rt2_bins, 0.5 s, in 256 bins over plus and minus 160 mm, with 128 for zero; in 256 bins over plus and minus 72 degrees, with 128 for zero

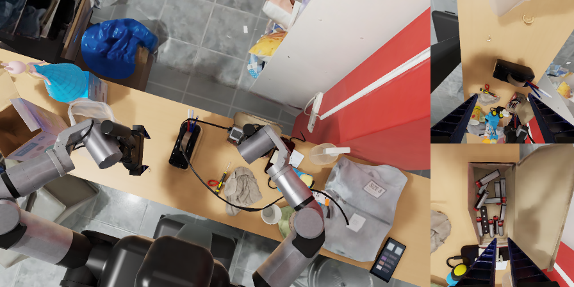R 489 -156 85, 16 0 -99, 98 -8 16, 21. L 319 204 243, 5 -17 -98, 97 26 0, 92. Camera 307 -56 1338, 10 5 -99, 30 -95 -2

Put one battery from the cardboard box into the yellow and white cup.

0 132 128 94 128 128 128 205 128 128 128 128 128 128 27
